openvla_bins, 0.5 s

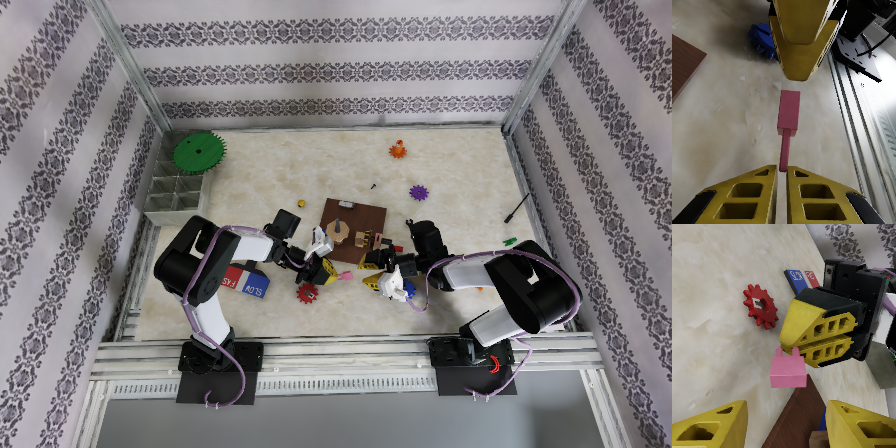R 71 125 940, -94 21 28, -31 -86 -41, 38. L -8 137 959, 88 44 19, -4 47 -88, 3. Camera 957, -1 -50 -87

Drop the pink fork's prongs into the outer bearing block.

127 128 128 129 128 128 106 128 128 128 128 128 128 1
